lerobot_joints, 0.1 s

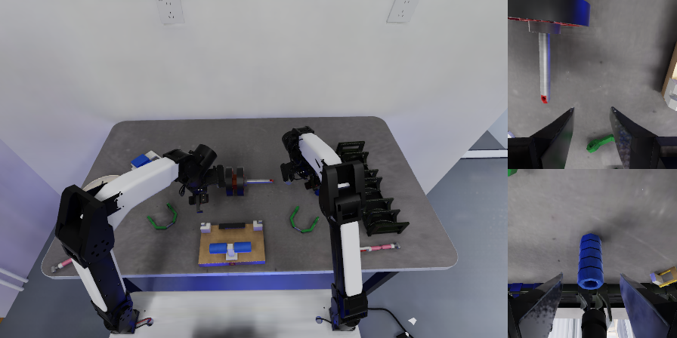R joints 14 128 109 -75 28 -80, 431 -290 83, 4 -48 -88, 100 6 1, 53. L joints -31 105 84 -54 -12 53, 360 121 114, 31 3 -95, -94 -12 -31, 35. Camera -126 -53 815, 64 -1 -76, -1 -100 0
{"right_j1.pos": 14.3, "right_j2.pos": 127.6, "right_j3.pos": 109.4, "right_j4.pos": -74.6, "right_j5.pos": 28.1, "right_j6.pos": -80.1, "right_grip.pos": 60, "left_j1.pos": -31.4, "left_j2.pos": 104.8, "left_j3.pos": 83.9, "left_j4.pos": -53.6, "left_j5.pos": -11.6, "left_j6.pos": 52.7, "left_grip.pos": 40}

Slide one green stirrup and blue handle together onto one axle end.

{"right_j1.pos": 14.2, "right_j2.pos": 127.5, "right_j3.pos": 109.3, "right_j4.pos": -74.8, "right_j5.pos": 29.5, "right_j6.pos": -80.3, "right_grip.pos": 62, "left_j1.pos": -29.8, "left_j2.pos": 103.4, "left_j3.pos": 81.7, "left_j4.pos": -53.0, "left_j5.pos": -9.6, "left_j6.pos": 42.4, "left_grip.pos": 41}
